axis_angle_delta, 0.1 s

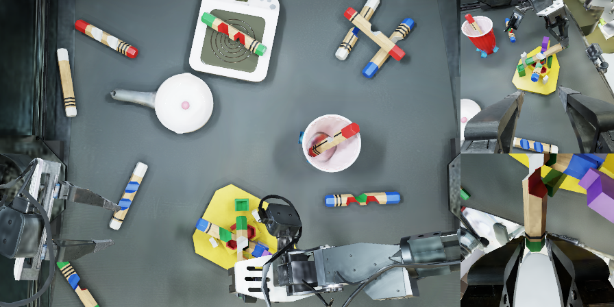R -173 10 118, -30 50 -81, -13 -86 -49, 22. L -52 199 259, -16 -84 -52, -98 19 0, 37. Camera 7 -5 863, 7 6 -100, 0 -100 -6

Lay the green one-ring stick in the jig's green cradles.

right position: 0.0 -0.1 -0.7; rotation: -0.97 -0.18 -0.15 0.8; gripper: 0.0
left position: 0.0 0.0 0.0; rotation: 0.13 -0.99 0.10 0.1; gripper: 3.8
